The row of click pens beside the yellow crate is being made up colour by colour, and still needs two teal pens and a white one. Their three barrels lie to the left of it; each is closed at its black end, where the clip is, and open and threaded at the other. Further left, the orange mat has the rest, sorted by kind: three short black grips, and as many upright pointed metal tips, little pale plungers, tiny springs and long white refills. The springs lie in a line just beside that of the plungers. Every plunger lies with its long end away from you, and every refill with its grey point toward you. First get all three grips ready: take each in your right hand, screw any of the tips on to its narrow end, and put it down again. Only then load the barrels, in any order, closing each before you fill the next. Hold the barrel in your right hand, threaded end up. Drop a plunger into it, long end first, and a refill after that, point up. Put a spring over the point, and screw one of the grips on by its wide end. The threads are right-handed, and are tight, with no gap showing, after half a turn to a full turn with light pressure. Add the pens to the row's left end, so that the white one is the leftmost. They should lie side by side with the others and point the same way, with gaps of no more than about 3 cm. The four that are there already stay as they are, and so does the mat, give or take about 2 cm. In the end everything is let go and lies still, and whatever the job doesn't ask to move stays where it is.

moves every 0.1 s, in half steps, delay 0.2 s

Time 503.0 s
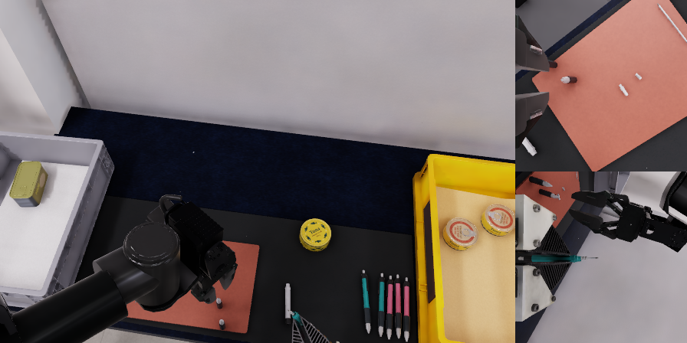C557 R519709307465503593587465534010e582647194 L481733326502600498572500569025e421640270

L498512504
L500502502
L500498504
hold
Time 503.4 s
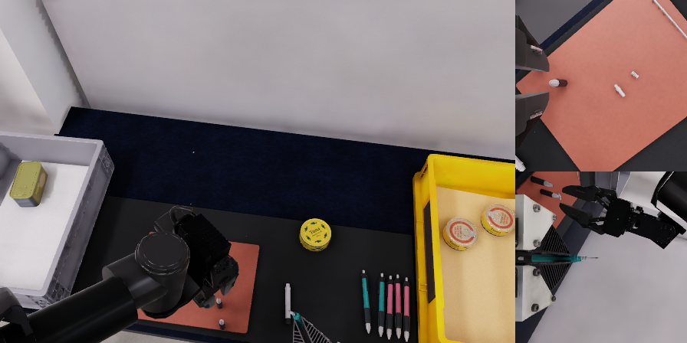C557 R519709307465503594587465534010e582647194 L481735326499600499574501568025e424641270

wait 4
L500512500502500500496
L500524500
L498534496
L496538496
L496534496
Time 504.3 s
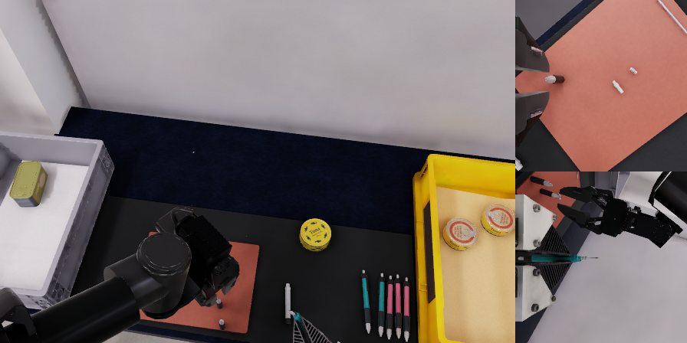C557 R520709307465503594587465534010e582647194 L481740326500600500574500567022e426641270

L496528496
L496518498
L496512498
L498506498
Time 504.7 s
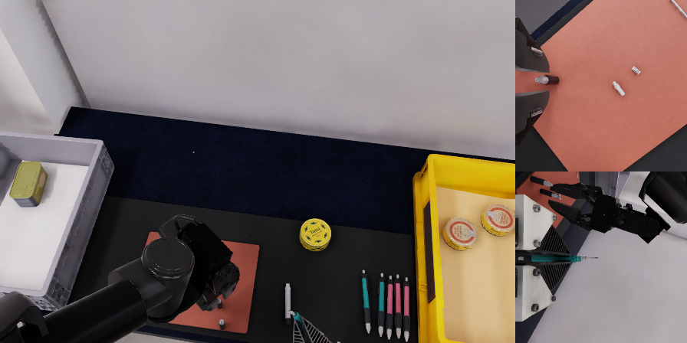C557 R520709307465503594587465534010e582647194 L481744326500600500574500568022e428641270

hold
hold
hold
L500502498500502498478
L500502500500502498478
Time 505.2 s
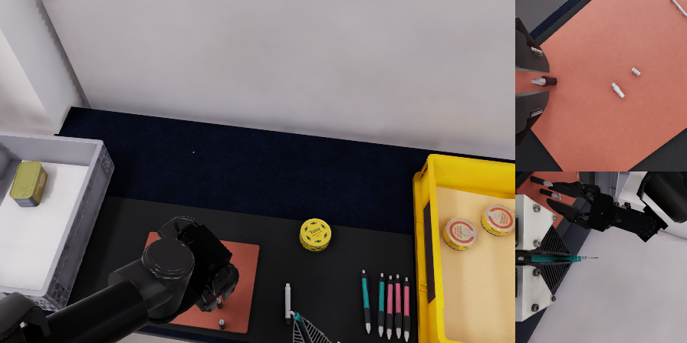C557 R520709307465503594587465534010e582647194 L481745326500600500574500567018e429642270

L498502500500500500485
L498500500500498500488
L498500500500498500488
L500500498500500500488
